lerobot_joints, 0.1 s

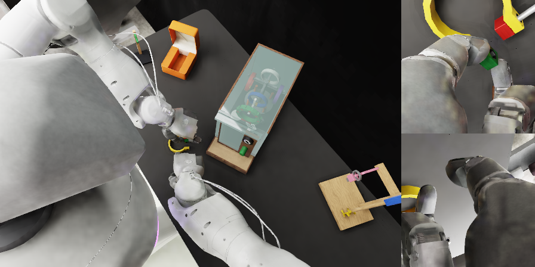R joints 85 -31 -37 108 -101 -12 -27, 268 25 56, -12 22 -97, -87 -49 0, 19, tips -46 -78 193, -43 -103 192, -23 -75 100, -5 -78 94, 15 -85 83. L joints 98 -34 -50 101 -103 -7 -25, 361 88 34, 2 5 -100, 84 -54 0, 11, tips -38 87 191, -38 106 191, -17 76 102, 2 79 96, 21 80 84. Camera 180 -208 948, 24 29 -93, 77 -64 0
{"right_j1.pos": 84.6, "right_j2.pos": -30.9, "right_j3.pos": -37.4, "right_j4.pos": 107.8, "right_j5.pos": -101.1, "right_j6.pos": -11.6, "right_j7.pos": -26.9, "right_grip.pos": 20, "right_thumb_x.pos": -46.5, "right_thumb_y.pos": -78.1, "right_thumb_z.pos": 193.2, "right_index_x.pos": -43.0, "right_index_y.pos": -103.1, "right_index_z.pos": 191.9, "right_middle_x.pos": -23.2, "right_middle_y.pos": -74.9, "right_middle_z.pos": 99.7, "right_ring_x.pos": -4.6, "right_ring_y.pos": -78.3, "right_ring_z.pos": 94.3, "right_little_x.pos": 15.1, "right_little_y.pos": -85.0, "right_little_z.pos": 83.3, "left_j1.pos": 97.8, "left_j2.pos": -33.7, "left_j3.pos": -50.3, "left_j4.pos": 100.8, "left_j5.pos": -103.0, "left_j6.pos": -6.8, "left_j7.pos": -24.9, "left_grip.pos": 12, "left_thumb_x.pos": -37.5, "left_thumb_y.pos": 87.1, "left_thumb_z.pos": 191.1, "left_index_x.pos": -37.8, "left_index_y.pos": 106.0, "left_index_z.pos": 191.4, "left_middle_x.pos": -16.9, "left_middle_y.pos": 76.4, "left_middle_z.pos": 102.2, "left_ring_x.pos": 1.9, "left_ring_y.pos": 78.6, "left_ring_z.pos": 95.7, "left_little_x.pos": 21.4, "left_little_y.pos": 80.3, "left_little_z.pos": 84.3}

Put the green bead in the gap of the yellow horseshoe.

{"right_j1.pos": 84.6, "right_j2.pos": -30.9, "right_j3.pos": -37.4, "right_j4.pos": 107.8, "right_j5.pos": -101.1, "right_j6.pos": -11.6, "right_j7.pos": -26.9, "right_grip.pos": 22, "right_thumb_x.pos": -46.5, "right_thumb_y.pos": -78.1, "right_thumb_z.pos": 193.2, "right_index_x.pos": -42.9, "right_index_y.pos": -102.7, "right_index_z.pos": 191.7, "right_middle_x.pos": -23.2, "right_middle_y.pos": -74.9, "right_middle_z.pos": 99.7, "right_ring_x.pos": -4.6, "right_ring_y.pos": -78.2, "right_ring_z.pos": 94.3, "right_little_x.pos": 15.1, "right_little_y.pos": -85.0, "right_little_z.pos": 83.3, "left_j1.pos": 96.4, "left_j2.pos": -32.7, "left_j3.pos": -50.3, "left_j4.pos": 99.0, "left_j5.pos": -103.2, "left_j6.pos": -7.7, "left_j7.pos": -24.8, "left_grip.pos": 0, "left_thumb_x.pos": -37.5, "left_thumb_y.pos": 87.1, "left_thumb_z.pos": 191.2, "left_index_x.pos": -37.8, "left_index_y.pos": 106.0, "left_index_z.pos": 191.4, "left_middle_x.pos": -16.9, "left_middle_y.pos": 76.4, "left_middle_z.pos": 102.2, "left_ring_x.pos": 1.9, "left_ring_y.pos": 78.6, "left_ring_z.pos": 95.7, "left_little_x.pos": 21.4, "left_little_y.pos": 80.3, "left_little_z.pos": 84.3}
